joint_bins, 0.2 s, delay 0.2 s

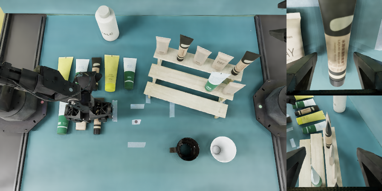R joints -24 -54 27 0 58 0, 90 -254 404, 33 80 -50, 92 -39 0, 62. L joints -5 1 48 -16 37 -82, -52 190 16, -17 -7 -98, 3 -100 7, 45. Camera -173 -2 778, 27 3 -96, 2 -100 -3

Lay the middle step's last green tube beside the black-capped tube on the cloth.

128 128 128 128 128 128 255 113 133 106 167 141 95 186
